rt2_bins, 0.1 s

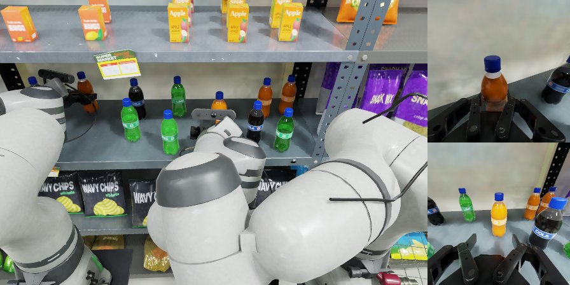R 478 -40 78, 93 -10 -36, -11 -99 0, 88. L 695 433 79, 84 -40 -37, -43 -90 0, 55. Camera -328 13 690, 76 -5 -64, -5 -100 2

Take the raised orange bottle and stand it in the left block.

0 129 128 127 128 128 128 0 128 128 126 128 128 128 210
